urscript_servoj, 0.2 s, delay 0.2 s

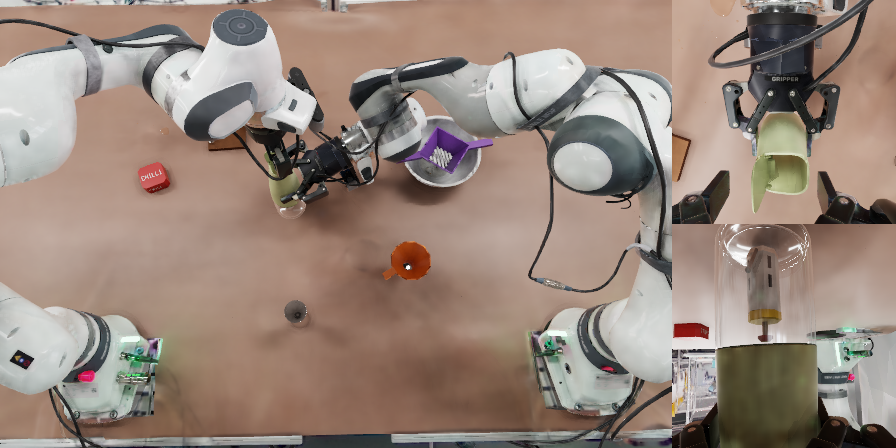R joints 28 45 22 -101 91 127 35, 333 140 136, -38 89 -23, -92 -39 0, 68. L joints -31 -1 -19 -125 -1 125 17, 343 130 252, -1 0 -100, -91 -41 1, 71. Camera -82 9 1055, 33 0 -94, -1 -100 -1
servoj([0.4891, 0.7841, 0.3920, -1.7624, 1.5814, 2.2085, 0.6024]) # right
rq_move(50) # right
servoj([-0.5480, -0.0177, -0.3304, -2.1903, -0.0131, 2.1794, 0.2903]) # left
rq_move(41) # left

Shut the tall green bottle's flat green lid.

rq_move(170) # right
servoj([-0.5815, -0.0453, -0.3616, -2.2204, -0.0260, 2.1837, 0.2263]) # left
rq_move(42) # left
